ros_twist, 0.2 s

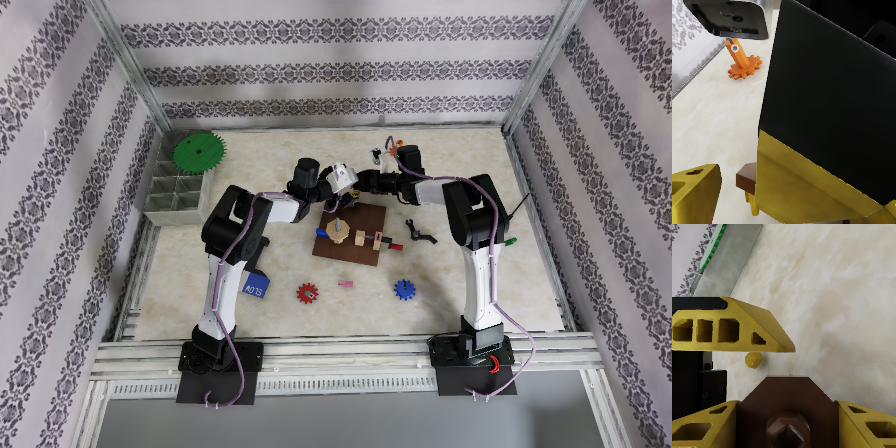R 472 -39 72, 29 89 -35, 46 -46 -76, 44. L 469 -29 74, 49 -79 -37, -87 -40 -28, 61. Camera -177 22 957, 50 0 -87, -2 -100 -1

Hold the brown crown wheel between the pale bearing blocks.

right_twist: {linear: {x: 0.000, y: 0.000, z: 0.000}, angular: {x: 0.00, y: 0.00, z: 0.00}}
right_gripper: {position: 0.033}
left_twist: {linear: {x: 0.001, y: 0.000, z: -0.003}, angular: {x: 0.00, y: 0.00, z: 0.00}}
left_gripper: {position: 0.062}
